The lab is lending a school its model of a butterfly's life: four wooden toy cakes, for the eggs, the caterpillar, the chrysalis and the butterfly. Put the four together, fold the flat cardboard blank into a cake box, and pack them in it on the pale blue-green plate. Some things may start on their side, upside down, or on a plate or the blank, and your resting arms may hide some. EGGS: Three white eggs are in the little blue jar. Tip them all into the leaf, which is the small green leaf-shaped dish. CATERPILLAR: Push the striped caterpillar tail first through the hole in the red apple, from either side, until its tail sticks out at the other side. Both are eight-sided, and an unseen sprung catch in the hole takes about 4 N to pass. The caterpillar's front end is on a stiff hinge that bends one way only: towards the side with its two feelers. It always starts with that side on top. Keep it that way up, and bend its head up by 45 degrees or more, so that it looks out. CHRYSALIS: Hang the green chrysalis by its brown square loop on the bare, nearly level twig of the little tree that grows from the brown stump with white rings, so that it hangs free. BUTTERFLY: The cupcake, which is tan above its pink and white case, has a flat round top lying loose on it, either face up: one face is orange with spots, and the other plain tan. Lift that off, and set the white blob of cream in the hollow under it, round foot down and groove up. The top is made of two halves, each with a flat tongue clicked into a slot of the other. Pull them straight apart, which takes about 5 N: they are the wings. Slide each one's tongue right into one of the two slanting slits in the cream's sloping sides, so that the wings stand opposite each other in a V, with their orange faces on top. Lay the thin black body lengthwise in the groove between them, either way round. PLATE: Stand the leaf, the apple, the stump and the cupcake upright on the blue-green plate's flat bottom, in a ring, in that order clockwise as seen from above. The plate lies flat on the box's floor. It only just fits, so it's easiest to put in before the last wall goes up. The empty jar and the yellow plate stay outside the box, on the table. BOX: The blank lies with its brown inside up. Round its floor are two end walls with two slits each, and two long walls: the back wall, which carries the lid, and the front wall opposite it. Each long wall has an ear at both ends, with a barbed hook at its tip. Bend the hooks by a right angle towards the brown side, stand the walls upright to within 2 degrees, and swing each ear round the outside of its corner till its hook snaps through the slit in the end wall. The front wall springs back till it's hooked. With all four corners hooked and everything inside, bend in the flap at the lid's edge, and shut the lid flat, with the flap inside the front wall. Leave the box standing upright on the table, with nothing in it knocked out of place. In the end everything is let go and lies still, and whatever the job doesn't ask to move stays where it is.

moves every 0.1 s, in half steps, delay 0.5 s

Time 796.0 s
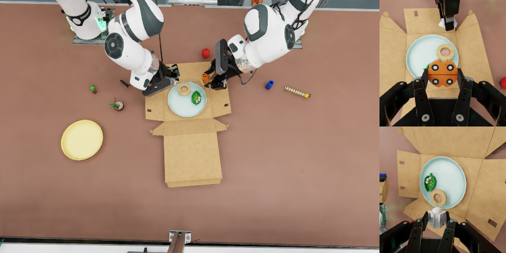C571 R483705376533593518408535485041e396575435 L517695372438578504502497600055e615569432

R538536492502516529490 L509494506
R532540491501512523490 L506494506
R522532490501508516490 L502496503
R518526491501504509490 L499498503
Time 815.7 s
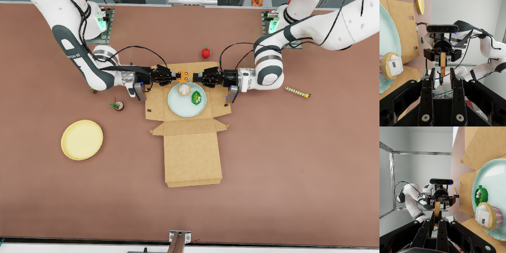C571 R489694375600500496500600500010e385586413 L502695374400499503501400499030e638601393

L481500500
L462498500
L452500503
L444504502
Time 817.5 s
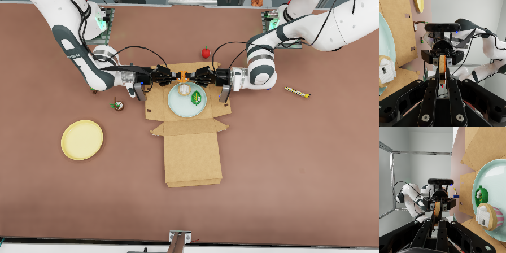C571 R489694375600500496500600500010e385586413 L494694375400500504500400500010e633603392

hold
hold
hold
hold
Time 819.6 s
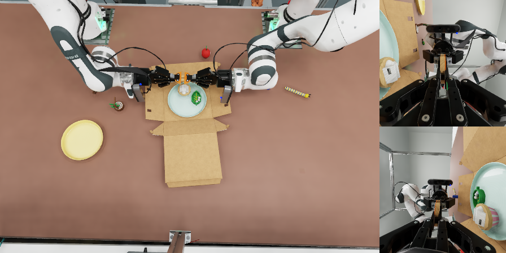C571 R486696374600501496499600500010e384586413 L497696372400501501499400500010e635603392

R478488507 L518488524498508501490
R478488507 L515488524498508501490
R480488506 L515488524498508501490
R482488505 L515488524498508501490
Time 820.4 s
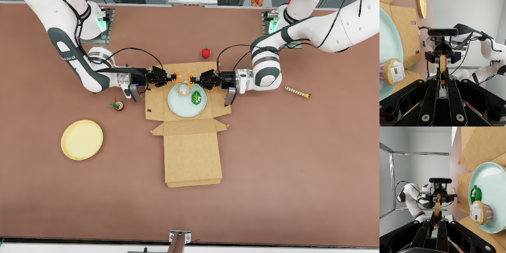C571 R483696375600500497500600501010e383586412 L499696372400501501499400500010e637602392

hold
R503504501
R503506501 L496502500
R503506501 L496502500
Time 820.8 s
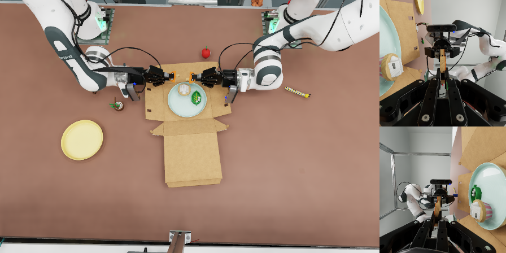C571 R481694375600500496500600500010e382585413 L501695375400500504500400501010e637601393

R503506501 L496502500
R504506500 L494502499
R503506498 L494502499
R503506498 L494502499
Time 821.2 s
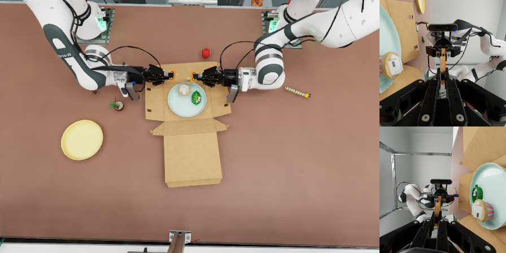C571 R481694375600500496500600500010e382584414 L502694375400501504499400501010e637599394

R503506498 L496502498
R503506498 L498502497
R503506498 L497502495
R503506498 L497502495
R503506498 L497502495
R503504498 L497502495
R503502498 L497500495
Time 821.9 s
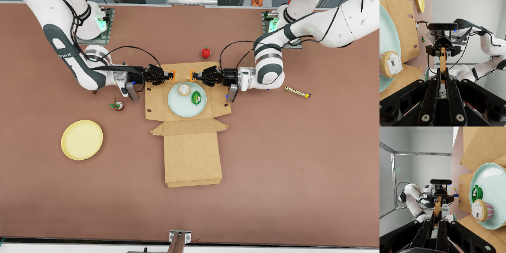C571 R481694375600500496500600500010e382584414 L502694375400501504499400501010e637599394

R502500496 L497500495
R502500496 L498500497
hold
hold
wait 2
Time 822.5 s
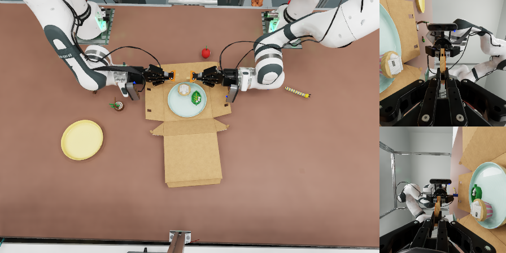C571 R481695376600500496500600500010e382585413 L502694375400501504499400501010e637599394

hold
hold
hold
hold
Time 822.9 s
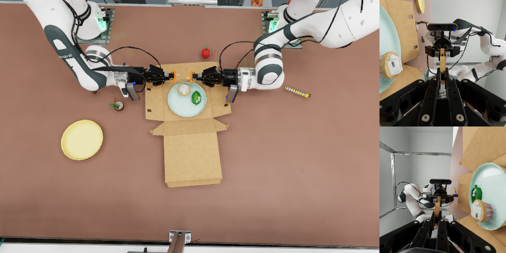C571 R481695375600500496500600500010e382585413 L501694375400501504499400501010e637600394

Le479484509
Le454468518
Le432452527
Le413438542
L497490499e403426553
L498484501497500495490e401424561
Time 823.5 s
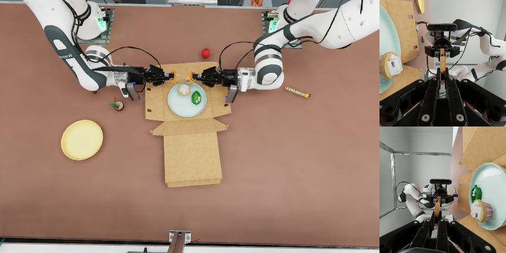C571 R481695375600500496500600500010e382585413 L501695375400500504500400500010e635600394

L501484502e405434563
L508492505e412448559
L514504507
L517514508
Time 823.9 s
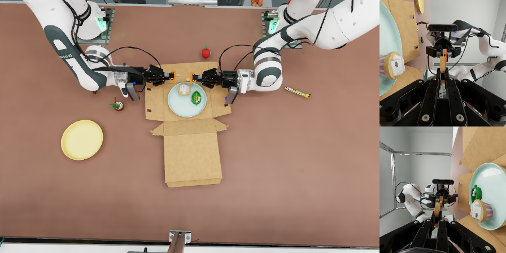C571 R481695375600500496500600500010e382585413 L501696374400498503502400500010e628596396

L514520503
L511518498
L501514494
L494510494
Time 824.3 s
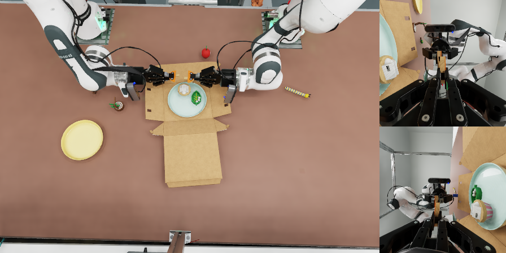C571 R481695375600500496500600500010e382585413 L500692375400501505499400502010e615587404

L491508497
L491506497
L491504494
L491502494
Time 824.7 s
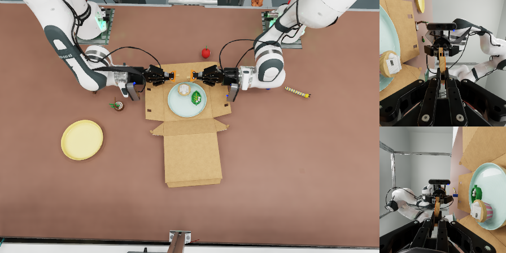C571 R481695375600500496500600500010e382585413 L502694375400501504499400500010e613586406

L492500495
L494500499
hold
hold
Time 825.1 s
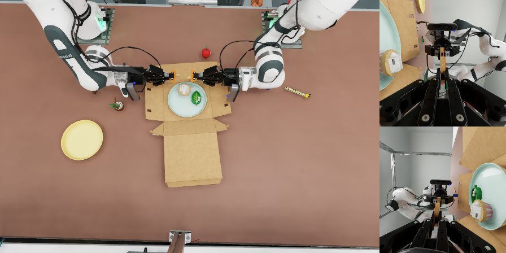C571 R481695375600500496500600500010e382585413 L502694375400500503500400499010e613587405

hold
hold
R498510501503500515490 L506512501499500484490
R494518502503500531490 L509522503498500468490
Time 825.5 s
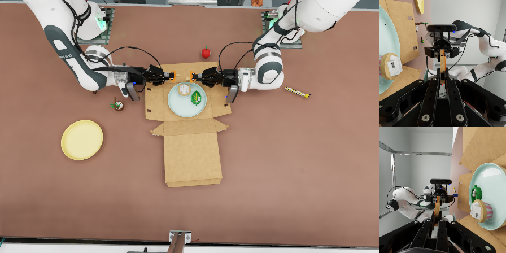C571 R481695375600500496500600500010e382585413 L501694374400500503500400500010e613587404

R492522503504500543490 L514528503500500455490
R493510504503500548490 L514518503500500448490
R494502506501500549490 L517508504500500445490
R492500510499500550490 L519504504500498445490
R488504515501500549490 L523506506502498444490
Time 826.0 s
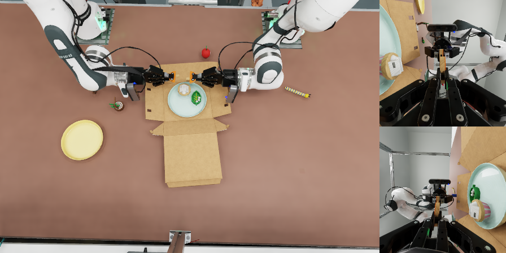C571 R481698375600506496494600501010e383584415 L501697374400504503496400501010e612586406

R486510516501500549490 L526510507502498444490
R484514515501498549490 L529514508502500444490
R484518512501498549490 L529516505500500445490
R493522507501498547490 L521520499500498448490
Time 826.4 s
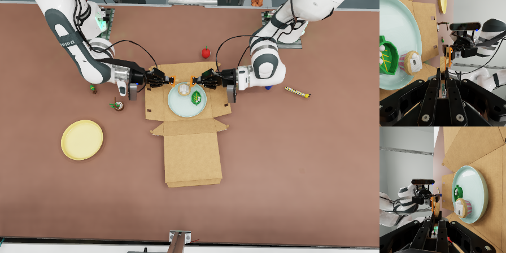C571 R480703374595531496469595502010e384579422 L502703374404529504471404503010e609582412

R502526503502498544490 L514524496499498451490
R507518503501498531490 L508514495499498465490
R514518500499498517490 L499512491499498479490
R516520499500498507490 L495512489500496488490
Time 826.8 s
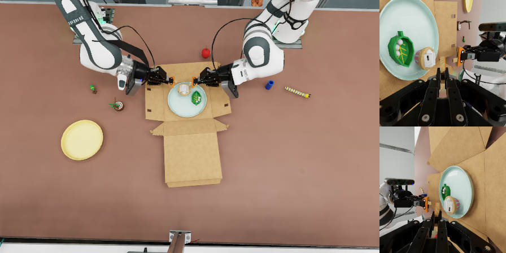C571 R478708376581558496442582503010e387574430 L505708376417556504444417503010e605577421

R514526496 L496516486500496493490
R513524494 L497514485501496494490
R515522493 L493516485501496494490
R517520494 L493516485501496494490
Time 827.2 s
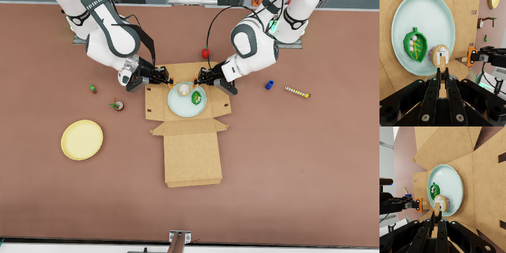C571 R479710377572570496431572503010e389574433 L504711377427569504432427504010e602576423

R518518495 L489516486
R521520496 L487516487
R518516498 L490512485
R515514497 L495508484
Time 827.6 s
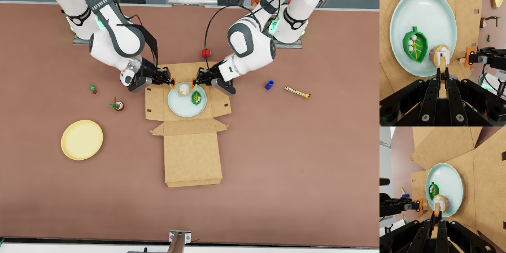C571 R480712377571570497430571504010e391575431 L503713377428569504431428504010e601577422

R511508498 L499504484
R508506497 L502500484
R507504496 L503500486
R507504496 L502500489
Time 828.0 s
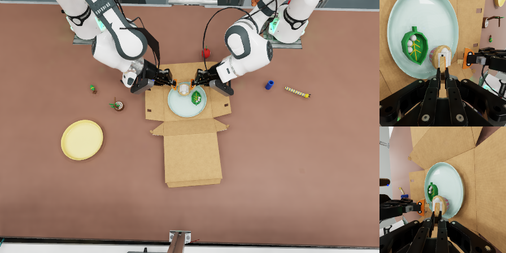C571 R482714377571570498430571504010e392576430 L501715377428570504430428503010e600579420

R508504497 L501500494
R506504498
hold
hold
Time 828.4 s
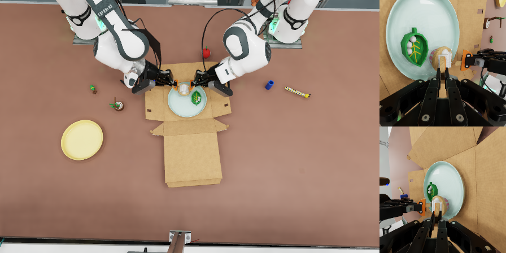C571 R482715377571571498430571504010e393577429 L501715376429570503430429503010e599579420

hold
hold
hold
hold
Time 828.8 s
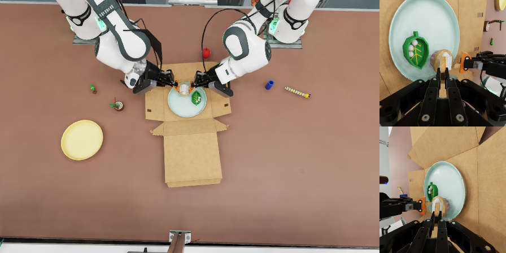C571 R483715376571571498429571503010e393577429 L501715375429571502429429502010e599580420

hold
hold
hold
hold
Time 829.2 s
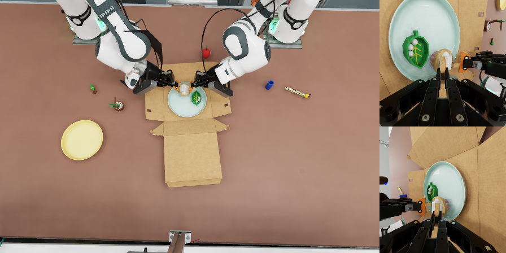C571 R483716376571571497430571503010e393578428 L501715376430571503429430502010e599580419

R499500498 L497502499
R502502499 L494504499498498501490
R503504498 L492506498
R505506497501500502490 L490506499496498500490
R505506497 L490504499
R505508497 L492502498
R504508500 L493500497
R504508502 L497500495
R504508502
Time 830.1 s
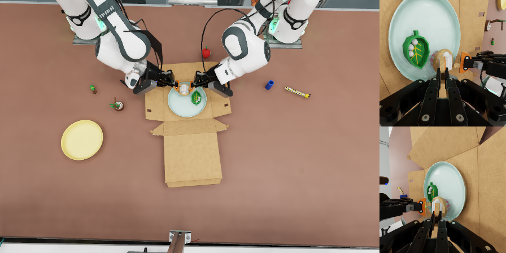C571 R483715376571570497430571503010e393578428 L501716376430571503429430502010e599580419

R504508502
R504506502
R503504501
hold
